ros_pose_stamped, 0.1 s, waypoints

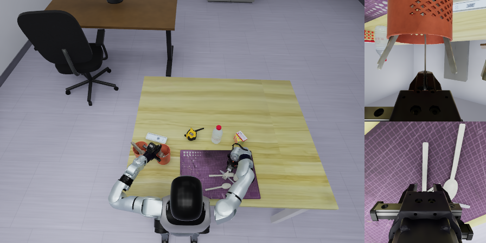R 314 -241 47, -2 0 -100, -47 -88 1, 29. L 348 176 160, 81 -48 -33, 51 86 -2, 1. Camera -184 20 1184, 57 4 -82, 9 -100 1
right_pose: {position: {x: 0.3143, y: -0.2408, z: 0.0466}, orientation: {x: 0.970, y: -0.242, z: -0.009, w: 0.002}}
right_gripper: {position: 0.0288}
left_pose: {position: {x: 0.3476, y: 0.1762, z: 0.1596}, orientation: {x: 0.209, y: 0.789, z: -0.160, w: 0.555}}
left_gripper: {position: 0.0014}

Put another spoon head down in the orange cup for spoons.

right_pose: {position: {x: 0.3146, y: -0.2409, z: 0.0469}, orientation: {x: 0.970, y: -0.243, z: -0.009, w: -0.003}}
right_gripper: {position: 0.0301}
left_pose: {position: {x: 0.3463, y: 0.1716, z: 0.1601}, orientation: {x: 0.222, y: 0.781, z: -0.163, w: 0.560}}
left_gripper: {position: 0.0000}
